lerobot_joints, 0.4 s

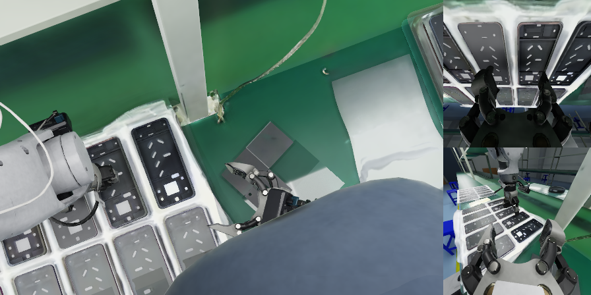R joints -109 -62 61 -105 -88 -15 -22, 273 -4 168, 61 79 0, 79 -61 0, 95. L joints -15 -73 62 -87 -70 23 -17, 383 197 59, 2 0 -100, 0 -100 0, 85. Camera 188 24 1068, 17 -7 -98, -38 -93 0
{"right_j1.pos": -108.7, "right_j2.pos": -62.0, "right_j3.pos": 60.9, "right_j4.pos": -105.0, "right_j5.pos": -88.3, "right_j6.pos": -15.3, "right_j7.pos": -22.2, "right_grip.pos": 79, "left_j1.pos": -15.4, "left_j2.pos": -72.9, "left_j3.pos": 62.4, "left_j4.pos": -87.3, "left_j5.pos": -69.7, "left_j6.pos": 23.3, "left_j7.pos": -16.8, "left_grip.pos": 71}

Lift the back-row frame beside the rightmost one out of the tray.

{"right_j1.pos": -108.7, "right_j2.pos": -62.0, "right_j3.pos": 60.9, "right_j4.pos": -105.0, "right_j5.pos": -88.3, "right_j6.pos": -15.3, "right_j7.pos": -22.2, "right_grip.pos": 80, "left_j1.pos": -14.2, "left_j2.pos": -74.1, "left_j3.pos": 58.9, "left_j4.pos": -86.7, "left_j5.pos": -69.7, "left_j6.pos": 26.6, "left_j7.pos": -17.2, "left_grip.pos": 71}
